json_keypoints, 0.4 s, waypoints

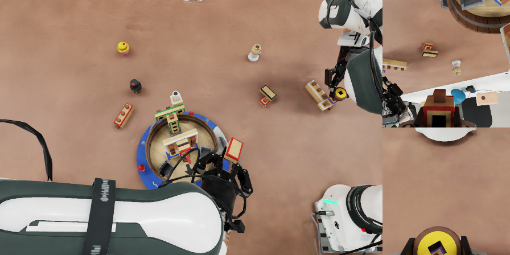R 388 -541 105, -70 -1 -71, 0 100 -1, 52. L 113 -91 313, 78 -33 -54, 45 89 9, 31. Camera 0 1 849, 32 1 -95, 1 -100 0
{"right": {"points": [472.5, -540.1, 190.0, 387.9, -577.0, 105.1, 388.2, -504.8, 104.2]}, "left": {"points": [20.1, -50.9, 377.3, 124.6, -67.9, 315.3, 101.7, -113.6, 310.5]}}

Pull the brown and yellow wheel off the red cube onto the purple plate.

{"right": {"points": [473.1, -544.6, 178.9, 387.6, -561.8, 94.9, 387.2, -529.4, 95.0]}, "left": {"points": [20.4, -50.6, 377.2, 117.8, -81.4, 313.4, 108.7, -99.6, 311.6]}}
